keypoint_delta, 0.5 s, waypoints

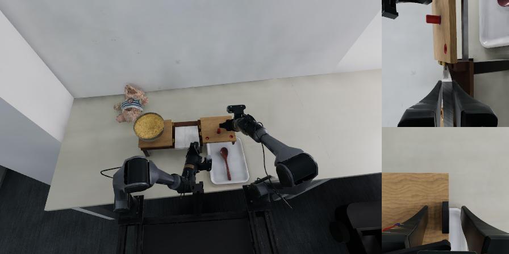R 193 838 518, -3 85 52, 100 1 4, 46. L 4 853 411, 19 28 94, 2 96 -29, 12. Camera 1000, -2 86 52, 100 3 0

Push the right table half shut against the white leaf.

R499507499507503496498501497 L498515524502481507502504498
